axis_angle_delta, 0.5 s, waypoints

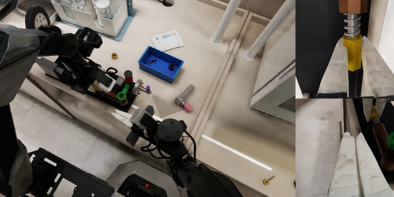R 277 179 131, 9 98 -17, 100 -9 0, 0. L 344 320 62, 5 -6 -100, -100 -1 -5, 17. Camera 145 13 695, 35 17 -92, 44 -90 0

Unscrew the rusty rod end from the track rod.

right position: 0.0 0.0 0.0; rotation: 0.08 0.99 -0.08 0.2
left position: -0.2 0.5 -0.6; rotation: 0.82 0.56 0.11 4.5; gripper: 0.0
